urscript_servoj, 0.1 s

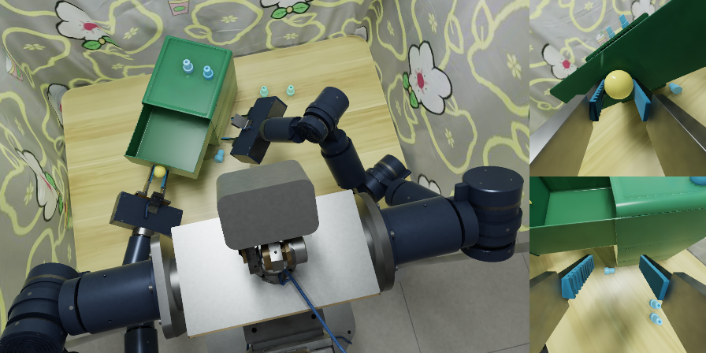R joints 131 -107 -113 -97 18 100 -14, 369 25 212, 41 54 -74, 80 -60 1, 55. L joints 132 95 91 113 -105 -21 -33, 301 231 190, 93 -33 -19, -37 -77 -52, 31. Camera -36 22 1227, 25 -5 -97, -21 -98 0
servoj([2.2872, -1.8721, -1.9693, -1.6849, 0.3228, 1.7370, -0.2515]) # right
rq_move(102) # right
servoj([2.2957, 1.6629, 1.5932, 1.9667, -1.8277, -0.3675, -0.5764]) # left
rq_move(170) # left

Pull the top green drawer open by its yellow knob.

servoj([2.1817, -1.8407, -2.0132, -1.5574, 0.3361, 1.5393, -0.3388]) # right
rq_move(104) # right
rq_move(255) # left
